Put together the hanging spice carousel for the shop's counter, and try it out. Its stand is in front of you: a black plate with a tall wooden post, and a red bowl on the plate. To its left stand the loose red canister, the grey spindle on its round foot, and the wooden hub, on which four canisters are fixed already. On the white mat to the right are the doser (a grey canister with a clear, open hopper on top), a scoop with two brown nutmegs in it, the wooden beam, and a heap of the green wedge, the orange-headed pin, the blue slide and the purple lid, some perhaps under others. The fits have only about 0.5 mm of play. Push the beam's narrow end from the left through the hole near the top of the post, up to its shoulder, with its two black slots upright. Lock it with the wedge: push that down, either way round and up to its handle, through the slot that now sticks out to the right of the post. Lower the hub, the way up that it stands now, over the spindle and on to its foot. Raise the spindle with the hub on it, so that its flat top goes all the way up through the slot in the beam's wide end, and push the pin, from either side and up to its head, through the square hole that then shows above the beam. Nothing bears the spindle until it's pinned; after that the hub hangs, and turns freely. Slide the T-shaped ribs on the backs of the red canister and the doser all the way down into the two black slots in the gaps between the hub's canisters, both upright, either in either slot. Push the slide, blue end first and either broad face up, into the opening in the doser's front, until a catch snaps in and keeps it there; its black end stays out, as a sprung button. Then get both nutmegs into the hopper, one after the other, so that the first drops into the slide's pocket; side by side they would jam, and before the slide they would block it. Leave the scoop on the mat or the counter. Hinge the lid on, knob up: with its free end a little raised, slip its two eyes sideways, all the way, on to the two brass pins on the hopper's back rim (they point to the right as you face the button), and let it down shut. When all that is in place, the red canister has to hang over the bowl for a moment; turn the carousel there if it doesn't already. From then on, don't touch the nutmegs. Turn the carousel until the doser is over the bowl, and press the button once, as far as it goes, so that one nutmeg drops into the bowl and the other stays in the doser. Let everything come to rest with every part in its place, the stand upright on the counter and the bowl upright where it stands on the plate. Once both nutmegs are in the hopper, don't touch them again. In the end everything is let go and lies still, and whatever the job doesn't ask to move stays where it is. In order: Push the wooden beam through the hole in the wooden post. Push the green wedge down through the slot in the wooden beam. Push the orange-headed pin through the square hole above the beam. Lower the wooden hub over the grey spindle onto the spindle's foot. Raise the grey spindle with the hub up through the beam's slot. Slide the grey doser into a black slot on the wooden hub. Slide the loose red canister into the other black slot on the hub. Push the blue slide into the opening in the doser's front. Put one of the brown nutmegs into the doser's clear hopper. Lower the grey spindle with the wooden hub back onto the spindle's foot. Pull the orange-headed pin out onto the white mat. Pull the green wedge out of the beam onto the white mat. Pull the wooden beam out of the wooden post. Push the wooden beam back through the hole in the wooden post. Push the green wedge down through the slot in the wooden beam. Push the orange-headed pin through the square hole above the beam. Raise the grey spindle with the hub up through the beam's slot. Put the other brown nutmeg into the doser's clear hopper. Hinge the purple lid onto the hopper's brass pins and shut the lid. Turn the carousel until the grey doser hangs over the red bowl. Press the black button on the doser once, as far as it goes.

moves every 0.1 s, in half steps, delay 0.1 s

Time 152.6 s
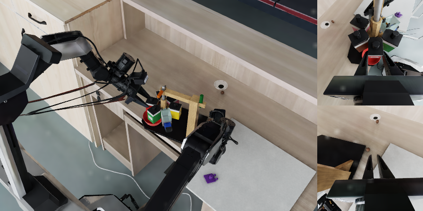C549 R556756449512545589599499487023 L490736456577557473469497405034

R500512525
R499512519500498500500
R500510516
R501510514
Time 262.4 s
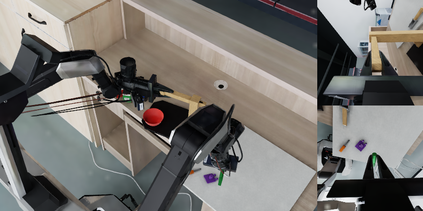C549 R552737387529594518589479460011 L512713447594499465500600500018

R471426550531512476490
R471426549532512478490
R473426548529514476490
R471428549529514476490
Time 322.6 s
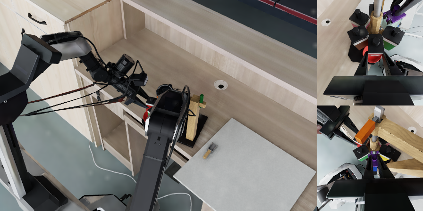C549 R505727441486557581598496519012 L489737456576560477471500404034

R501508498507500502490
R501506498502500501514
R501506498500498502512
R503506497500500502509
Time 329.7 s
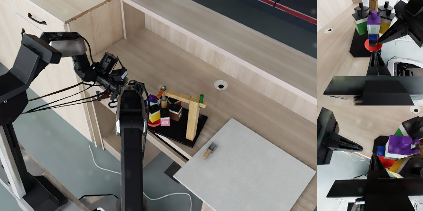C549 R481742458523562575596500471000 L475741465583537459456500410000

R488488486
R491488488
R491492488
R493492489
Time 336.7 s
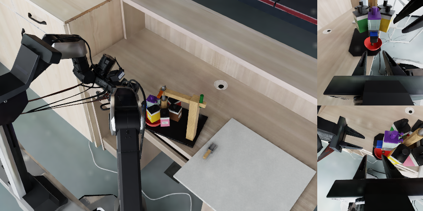C549 R477733450524562575595500470039 L473743467584532456453499412040

L494500510
L497500505
hold
hold
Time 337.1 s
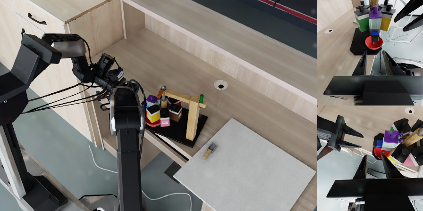C549 R477733450524562575595500470039 L472743468584532456454500411040

hold
hold
hold
hold
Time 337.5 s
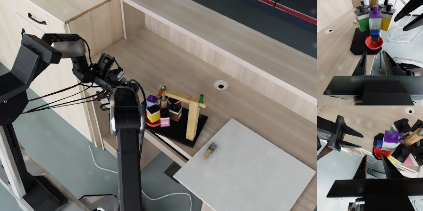C549 R477733450524562575595500470039 L472743468584532456454500411040

hold
hold
hold
hold
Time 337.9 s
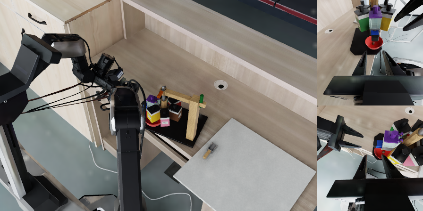C549 R477733450524562575595500470039 L472743468584532456454500411040

hold
hold
hold
hold
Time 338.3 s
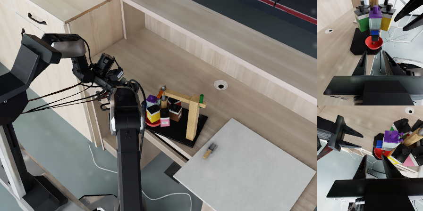C549 R477733450524562575595500470039 L472743468584532456454500411040

done
